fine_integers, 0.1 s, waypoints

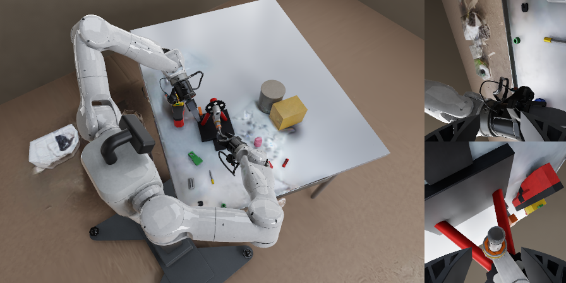R 432 62 128, 10 90 -41, -79 33 51, 42. L 333 114 266, -10 -86 -50, 29 45 -84, 42. Camera -6 -449 1199, 30 41 -86, 81 -59 0
43235,6189,12766,-9396,20508,12430,4230,33295,11426,26613,4649,26238,-15457,4239

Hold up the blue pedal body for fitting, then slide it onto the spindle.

43053,4600,13244,-9381,20526,12379,4284,33298,11427,26597,4653,26245,-15447,4296
